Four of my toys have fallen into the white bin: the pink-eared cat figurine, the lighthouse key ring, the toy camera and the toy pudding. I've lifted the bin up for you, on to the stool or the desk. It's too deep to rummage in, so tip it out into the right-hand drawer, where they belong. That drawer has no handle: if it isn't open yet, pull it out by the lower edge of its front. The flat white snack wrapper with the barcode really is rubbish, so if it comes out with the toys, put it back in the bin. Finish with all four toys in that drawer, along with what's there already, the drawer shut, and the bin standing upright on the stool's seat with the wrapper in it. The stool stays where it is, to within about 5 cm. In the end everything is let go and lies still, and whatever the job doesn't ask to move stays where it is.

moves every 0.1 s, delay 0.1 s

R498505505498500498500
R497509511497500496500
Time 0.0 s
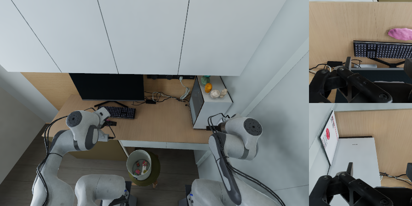C549 R597685354502589546400499508087e572640208 L417683364503588547400500507087e421639215

R494518521493499492500
R492524531491499488500
R492525534490500487500
R490529536490500487500
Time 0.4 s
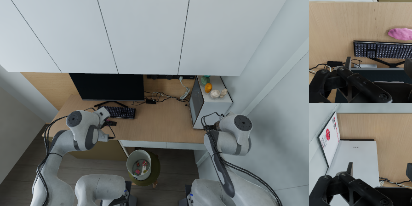C549 R595691359510591540401508506087e571633215 L417683364503588547400500507087e421639215

R490531536490500486500
R491533534490500486500
R491536530491501486500
R492538527491501486500
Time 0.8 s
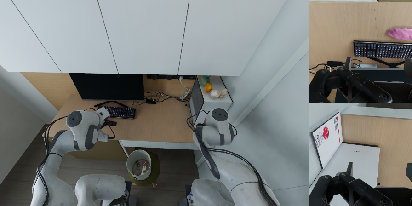C549 R590700366520593532402520503087e570624227 L417683364503588547400500507087e421639215

R492539525492501485500
R495528520495501489500
R494528517496500489500
R493530515497499488500
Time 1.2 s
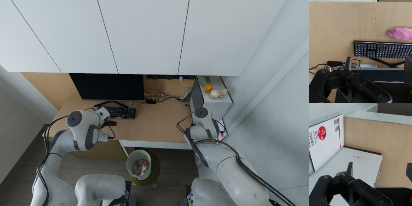C549 R586713372533591523406534500087e566617243 L417683364503588547400500507087e421639215

R490536514497498486500
R491528512498499489500
R490530509498498489500
R490532507499498488500
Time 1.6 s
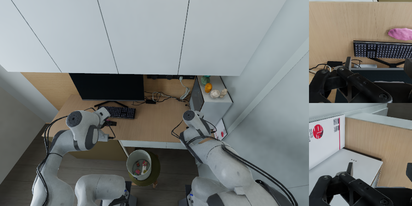C549 R582723373544588521411545496087e564615253 L417683364503588547400500507087e421639215

R488537505500497486500
R490529505500498490500
R488530501502497490500
R488531498503496488500
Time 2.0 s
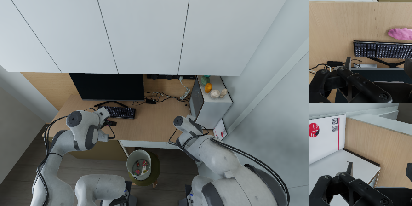C549 R579733372554581521418556492087e562614262 L417683364503588547400500507087e421639215

R487535495504495486500
R484539489505494485500
R484541486506494484500
R487533489505495486500
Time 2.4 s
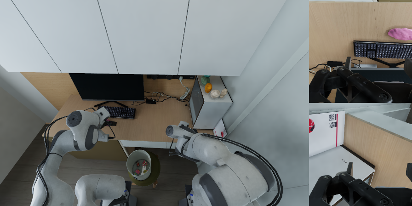C549 R574744370564571530429569489087e563614272 L417683364503588547400500507087e421639215

R486534489507494486500
R485535490509492486500
R486529494508493490500
R482535493508492491500
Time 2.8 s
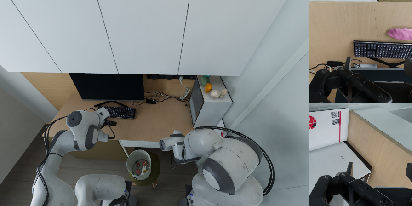C549 R571751366571558539441580489087e567615286 L417683364503588547400500507087e421639215

R480538493510491489500
R483530496508493491500
R482537495509492491500
R483540498511492488500
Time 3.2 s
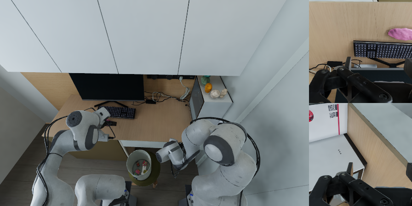C549 R566761362572546552451587491087e570626312 L417683364503588547400500507087e421639215

R483545499514490486500
R481551497515489484500
R486541498511492488500
R487541499511491488500
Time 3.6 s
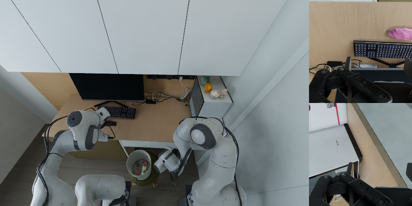C549 R562773361571528565464593498087e561644330 L417683364503588547400500507087e421639215

R488539502513491487500
R492529504511493490500
R493533502514492488500
R495537501516492487500
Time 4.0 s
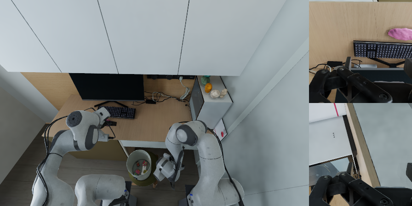C549 R559783360567514573474596505087e548665338 L417683364503588547400500507087e421639215

R500542502520492485500
R503547501522492484500
R505548501523493484500
R506545501522494485500
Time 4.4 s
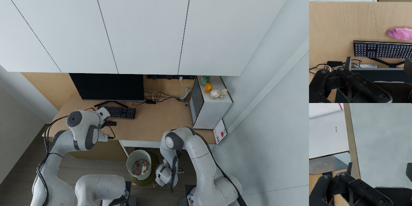C549 R560793361563495578485597518087e537684338 L417683364503588547400500507087e421639215

R504536501518495488500
R503529501516496490500
R502522501514497492500e484554475
R501516502513498493500e485544475
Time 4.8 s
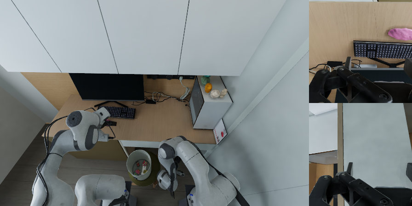C549 R562806360556474579496594534087e529710332 L417683364503588547400500507087e421639215

R500511501512498494500
R499507499510498495500
R500505498508499496500
R502504498508500496500
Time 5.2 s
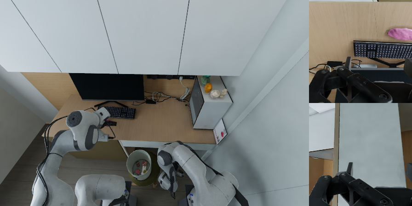C549 R563810361553467578499592540087e527719327 L417683364503588547400500507087e421639215

R503503498508500496500e490520481
R503504498508499496500e489520479
R500503498507499497500
R499503498504499498500
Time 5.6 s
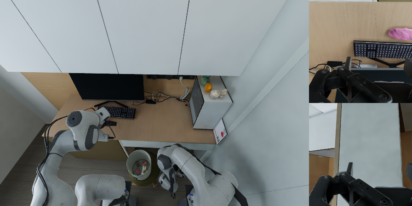C549 R563812361551460576502589545087e526724324 L417683364503588547400500507087e421639215

R500502498
R502499499
R502498500
R502497500
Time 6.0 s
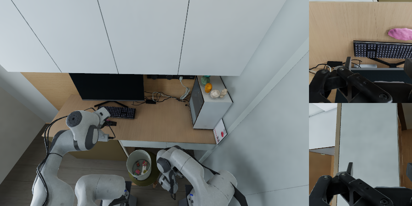C549 R563814361550458576502588547087e525727321 L417683364503588547400500507087e421639215

R502497500
R502497499
R502497499
R503497506
R502497515502501501500
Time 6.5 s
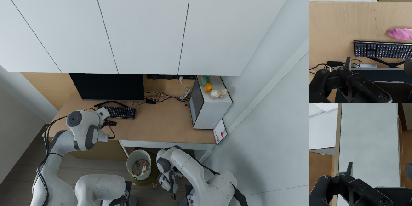C549 R563813361550458575503588548087e525727321 L417683364503588547400500507087e421639215

R502498529
R501499540501503502500
R500495544501503501500e498491504
R499492543501503501500e498489504
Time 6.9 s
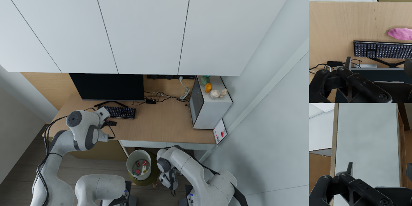C549 R564813367552456573502586550087e525727321 L417683364503588547400500507087e421639215

R498486532502502501500
R497481521
R497481510
R498482504
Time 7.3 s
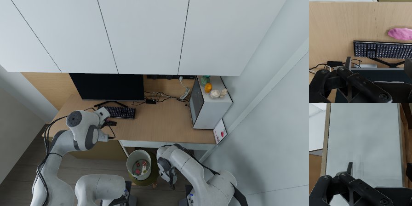C549 R564810377553453571502584554087e525725323 L417683364503588547400500507087e421639215

R499485496498501500500
R500488491499502500500
R500490479500503502500
R498491469502505503500e489491494
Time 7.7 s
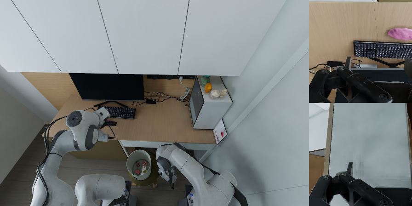C549 R564807377554453570503584554087e524723323 L417683364503588547400500507087e421639215

R497491460503506504500e488491492
R496490452504507504500
R495489447505508505500
R495488445506508505500
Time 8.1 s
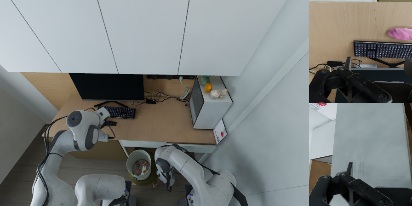C549 R564808367561454565502582557087e522723321 L417683364503588547400500507087e421639215

R495488456505506503500
R494487456505505503500e488493490
R494486454506505503500e486493488
R494485461506504502500
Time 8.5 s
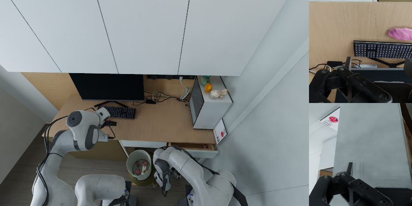C549 R564808355568456558502580559087e520723319 L417683364503588547400500507087e421639215

R493485457506505502500
R492484454506505502500
R493484461506504501500e487492488
R492483458505503500500e484492484
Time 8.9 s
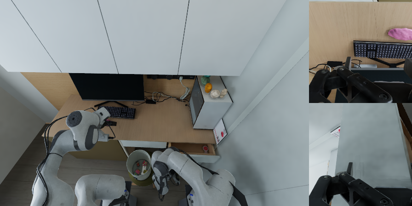C549 R564809341574457551502578563087e517723315 L417683364503588547400500507087e421639215

R491482455504501498500
R491482460503500498500
R491481457502499497500
R491481454502499497500e481492476
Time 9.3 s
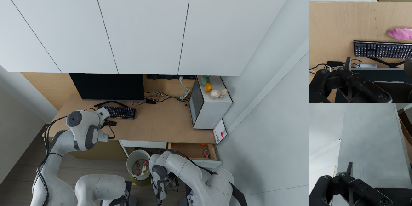C549 R564809330576457549502577564087e514724310 L417683364503588547400500507087e421639215

R491481459502498497500e481491475
R491481460502498497500
R491481464502498497500
R491481469502498497500
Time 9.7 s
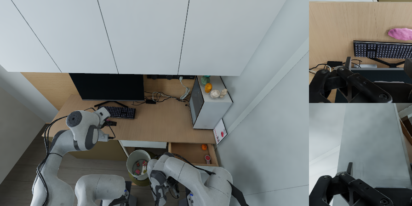C549 R564809320576457549503577564087e511724304 L417683364503588547400500507087e421639215

R492481474502498498500e485488479
R492480478501499498500e485487479
R492480482501498498500
R492480485501498498500
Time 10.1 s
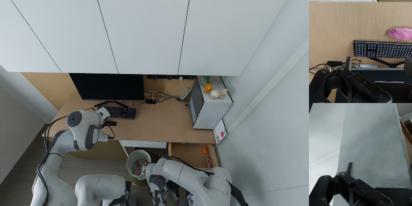C549 R563809312576456548503576565087e509725299 L417683364503588547400500507087e421639215

R492480488
R493480490e487485483
R493480490e487484482
R493480490
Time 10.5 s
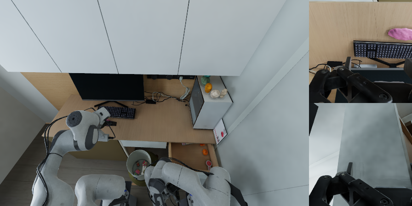C549 R563809309576456549502576565087e507725295 L417683364503588547400500507087e421639215

R493480492
R493480495
R493480498
R493480500
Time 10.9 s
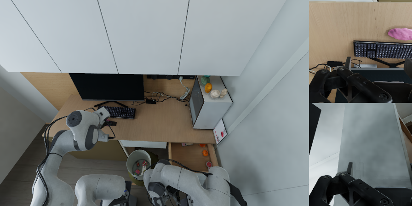C549 R563809307575456549501576565087e506725292 L417683364503588547400500507087e421639215

R493480500
R493480500501500497500
R493480500502499497500
R493480501502499497500
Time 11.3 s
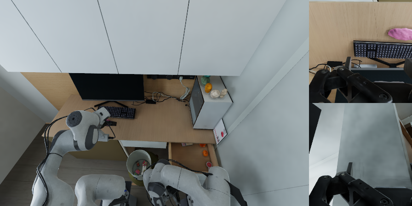C549 R563809307576458549502577564088e505724292 L417683364503588547400500507087e421639215

R493480501503499497500
R493480501503499497500
R493480501503499497500
R493480501503499496500
R496494502501499497500
R499509504500499497500
R499511504499499497500
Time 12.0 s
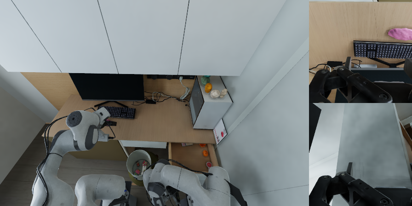C549 R563809307576458550502578563088e505723291 L417683364503588547400500507087e421639215

R499521505496499497500e502517480
R500532506492499498500e500520470
R499534504490498499500
R499537502488498502500
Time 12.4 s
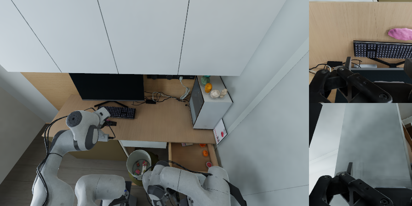C549 R562809307574457551505580560087e504723288 L417683364503588547400500507087e421639215

R495533488487499503500
R492529477485501504500e497501480
R494526480488502504500e497501482
R488518478487500504500
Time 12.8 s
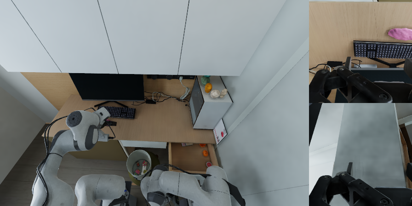C549 R558811302573462556505585552087e502722280 L417683364503588547400500507087e421639215

R483511477485498503500
R485509478485497502500
R487500487485498503500e491473488
R489493498485498503500e491465494
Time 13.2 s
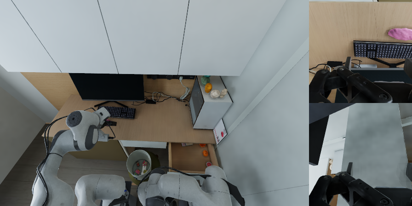C549 R552809295572466561504590544087e500716275 L417683364503588547400500507087e421639215

R489485506484498503500
R488480509482498503500
R486477509481498503500
R489487509483498504500
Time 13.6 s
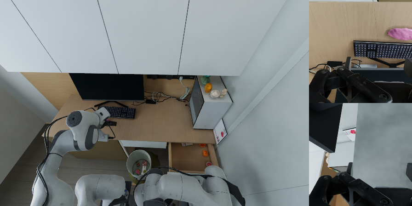C549 R547796294569472567506594533087e497701273 L417683364503588547400500507087e421639215

R489488510482498505500
R488488511481498505500
R486484512479498505500
R487492510481499505500e509453520
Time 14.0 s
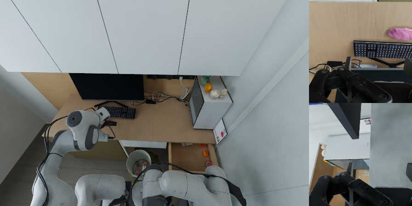C549 R544786295567478571506597524087e497687275 L417683364503588547400500507087e421639215

R484490510481499505500e512450519
R481488510480498505500
R478484509479497505500
R480492508481498505500
